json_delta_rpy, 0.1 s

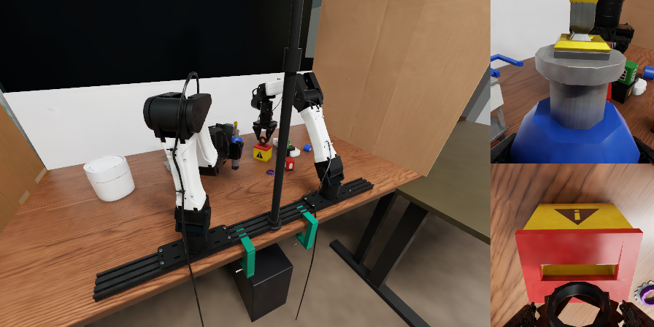R 419 -206 114, -3 7 -100, -87 -50 0, 49. L 299 -2 184, 65 -75 -10, -75 -66 1, 54. Camera -386 284 528, 77 -37 -51, -43 -90 0

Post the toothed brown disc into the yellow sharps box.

{"right": {"position": {"x": 0.3, "y": -1.7, "z": -0.2}, "rotation": {"roll": -0.1, "pitch": -0.1, "yaw": -0.2}, "grip": 0.39}, "left": {"grip": 0.44}}
